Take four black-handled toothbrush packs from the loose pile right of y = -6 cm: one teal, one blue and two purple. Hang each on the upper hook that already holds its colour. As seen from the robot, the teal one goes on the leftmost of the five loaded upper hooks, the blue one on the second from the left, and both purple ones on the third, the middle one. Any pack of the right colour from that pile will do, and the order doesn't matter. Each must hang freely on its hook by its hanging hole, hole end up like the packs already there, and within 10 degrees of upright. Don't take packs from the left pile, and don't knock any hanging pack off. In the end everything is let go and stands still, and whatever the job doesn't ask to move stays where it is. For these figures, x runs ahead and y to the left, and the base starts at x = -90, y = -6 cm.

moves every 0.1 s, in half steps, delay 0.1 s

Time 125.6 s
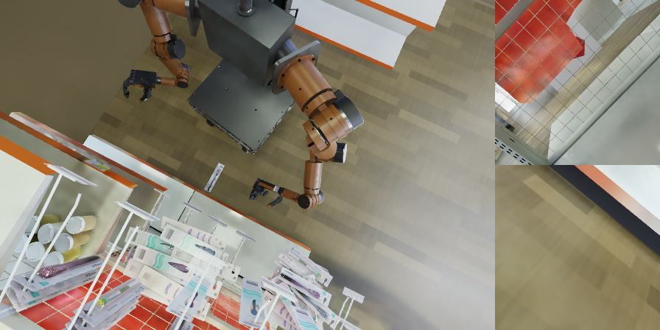C580 R324842424468570437587495451074e385779466 L526857256468537413408509538085e593781320 E524529

R500532500 L500532500
R500530500 L500532500
R500530500 L500530500
R500526500 L500526500
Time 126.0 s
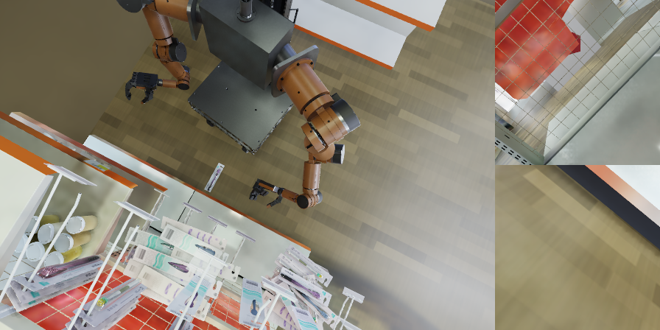C580 R324848424468570437587495451074e385785465 L526863256468537413408509538085e593787320 E524529

R500526500 L500528500
R500528500 L500528500
R500532500 L500530500
R500532500 L500530500
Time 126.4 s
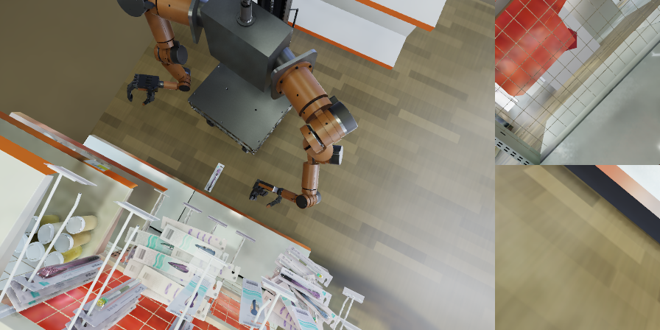C580 R324854424468570437587495451074e385790465 L526868256468537413408509538085e593792320 E524529

R500530500 L500532500
R500530500 L502532500
R500526500 L502526500
R500526500 L500526500
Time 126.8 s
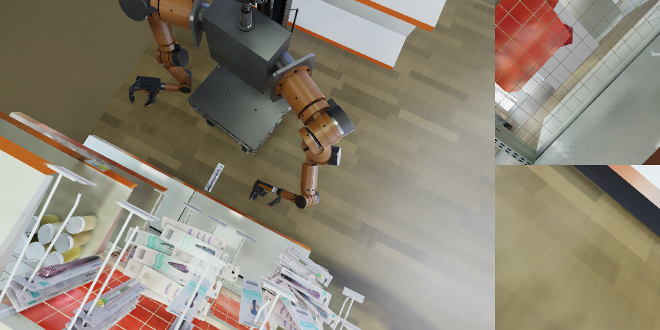C580 R324859424468570437587495451074e385796465 L526874256468537413408509538085e593798320 E524529

R500530500 L500528498
R500532500 L500530498
R500530500 L500530500
R500530500 L500530500
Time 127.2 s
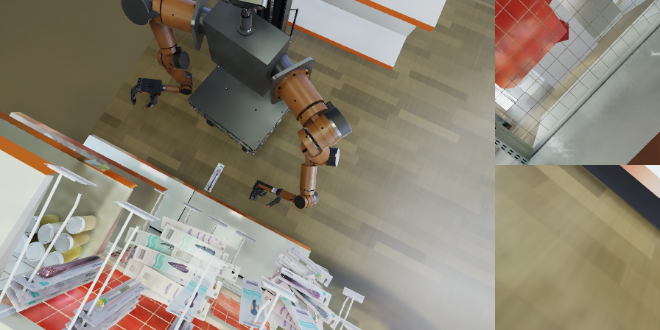C580 R324865424468570437587495451074e385802465 L527880256468537413408509538085e593804320 E524529

R500530500 L500530500
R500528500 L500528500
R500528500 L500516500
R500528500 L500504500
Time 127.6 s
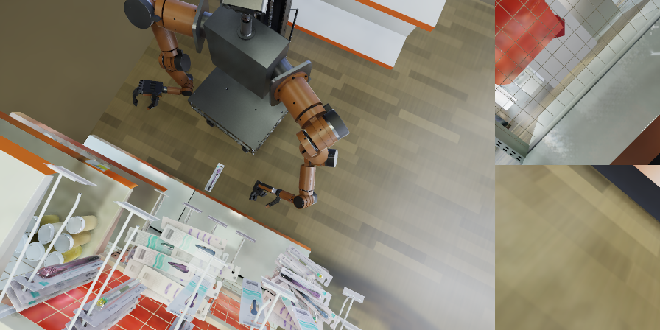C580 R324871424468570437587495451074e385808465 L526885256468537413408509538085e593809320 E524529

R500530500
R500530500
R500530500 L500504500
R500528500 L500504500
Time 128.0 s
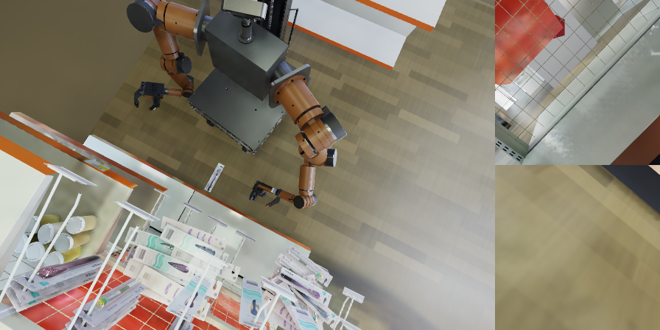C580 R324877424468570437587495451074e385813465 L526885256468537413408509538085e594815321 E524529

R500526500
R500516500 L500494500
R500514500 L500492500
R500518500 L500490502
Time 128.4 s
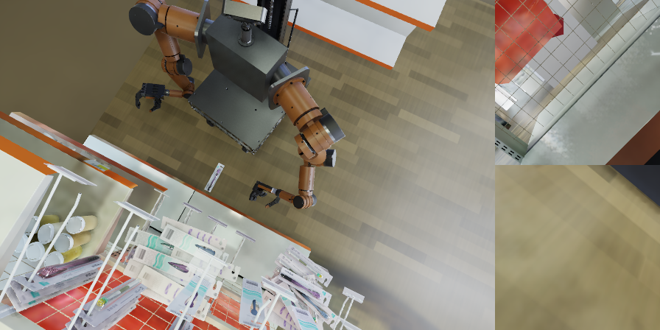C580 R324881424468570437587495451074e385817465 L526886256468537413408509538085e595819321 E524529

R500520500 L500494502
R500516500 L500494500
R500514500 L500494500
R500514500 L500492500
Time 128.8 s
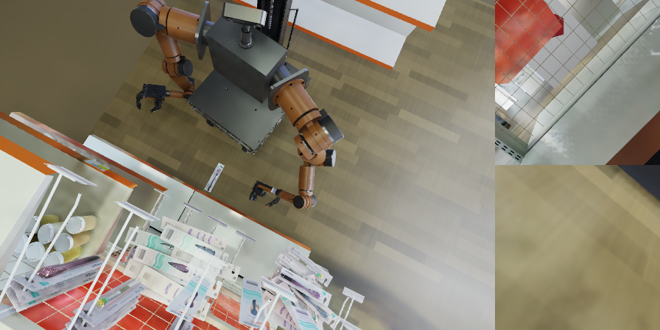C580 R324884424468571437587495451074e385820465 L526886256468537413408509538085e595822322 E524529

R500514500
R501510498 L500494500
R500512500
R500510500 L500496500
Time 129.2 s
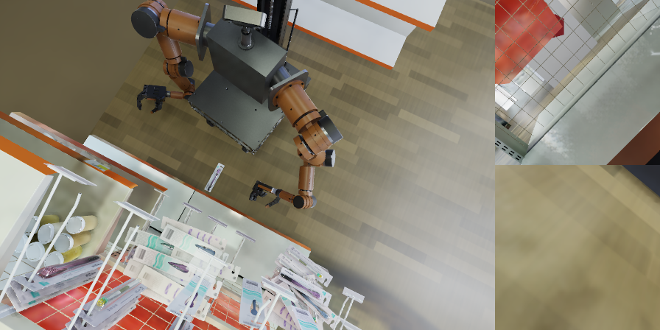C580 R324886424468571437587495451074e385822464 L526886256468537413408509538085e596824322 E524529

R500510500
R500508500 L500496502
R500508500
R500506500 L500496500
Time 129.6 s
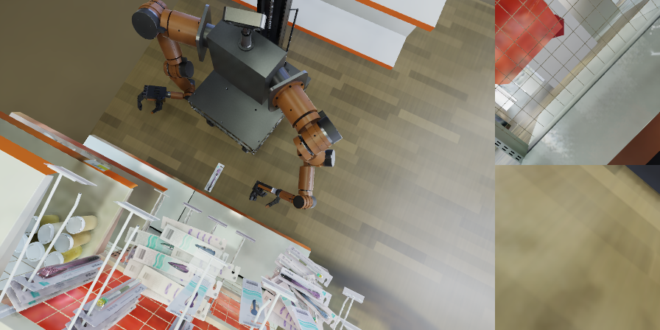C580 R324888424468571437587495451074e386824464 L526886256468537413408509538085e596826322 E524529

R502506500
R500508500
R500506500 Le512502499
R500506500 Le512502499
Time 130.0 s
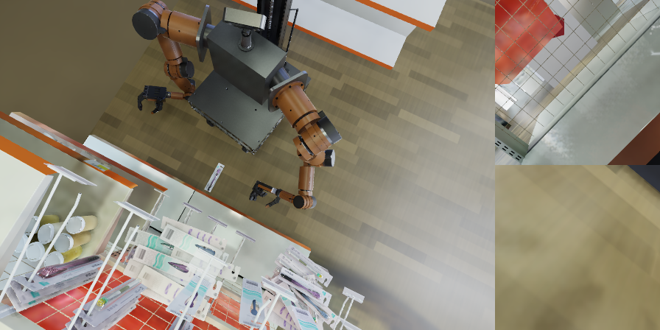C580 R324889424468571437587495451074e386824464 L526886256468537413408509538085e596826322 E524529

R500508500
R500506500
R500506500
R500508500
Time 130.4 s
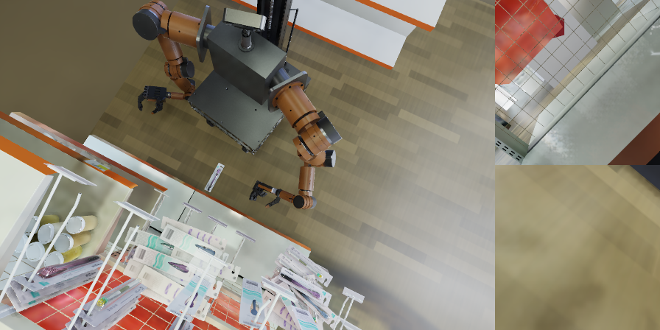C580 R324889424469571437587494451074e386825463 L526885256468537413408509538085e597827321 E524529

R502508500
R502506500
R500504500
R500504500
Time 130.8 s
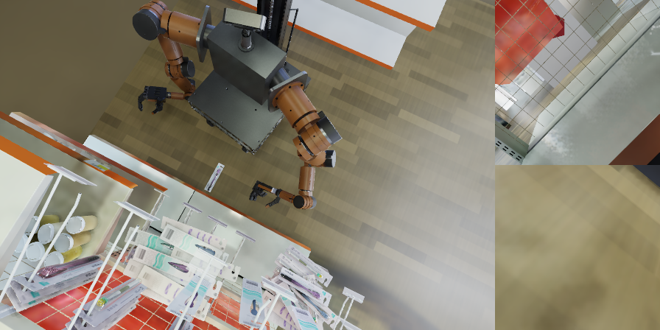C580 R324890424469571437587494451074e387824463 L526885256468537413408509538085e597827321 E524529

R500504500
R500504500
R500504500
R500504500
R500504500
R500504500
R500504500
R500504500
R500504500
R500504500
R500504500
R499504513503502497500
R499506523505506495500
R498502525505506495500
R498506527506506492500
R498502527507506494500
